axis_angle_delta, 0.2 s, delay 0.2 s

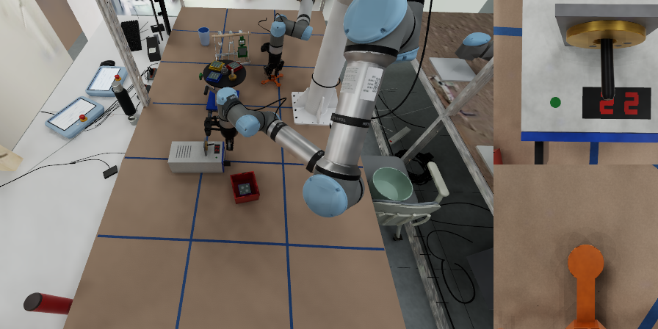R 240 -233 40, 0 0 -100, -84 -54 0, 44. L 461 409 125, 0 0 -100, 4 -100 0, 0. Camera 377 1107 1048, 1 -55 -83, -100 -3 1

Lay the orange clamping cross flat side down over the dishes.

right position: 2.1 2.1 2.4; rotation: 0.07 0.01 1.00 6.3; gripper: 0.4
left position: 0.0 0.0 0.0; gripper: 0.0
